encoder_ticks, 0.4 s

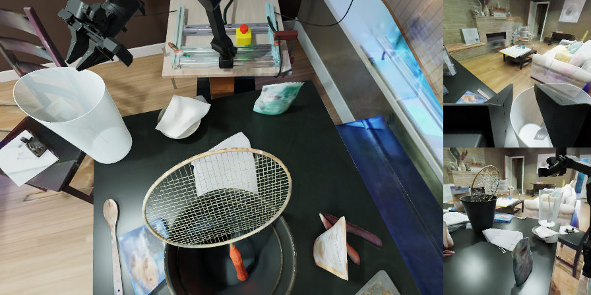R joints -39 105 120 -32 0 -4, 418 -337 444, 75 -60 -27, -61 -79 6, 29. Camera 826 -6 834, -44 -2 -90, 1 100 -2
1607,3240,3419,1688,2050,2008,29

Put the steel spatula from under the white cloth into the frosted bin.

1799,3293,3292,1687,2082,2119,29
